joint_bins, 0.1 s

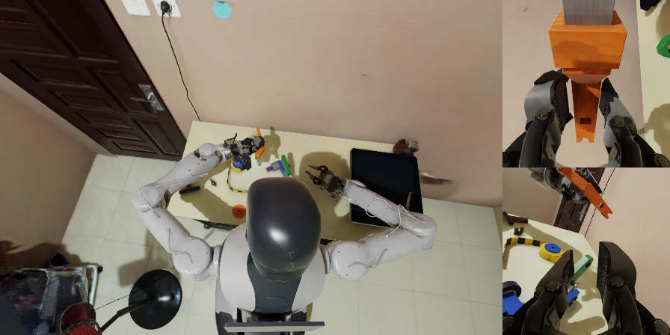R joints 12 -15 -48 -101 -49 -5 -67, 379 -202 226, 38 89 26, 81 -45 38, 23. L joints 7 -44 3 -88 84 5 37, 485 10 272, 22 -98 1, -34 -8 -94, 27. Camera 26 56 1227, 34 1 -94, -1 -100 -1

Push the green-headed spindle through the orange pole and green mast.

128 137 127 126 133 122 131 49 131 125 125 128 116 126 121 0
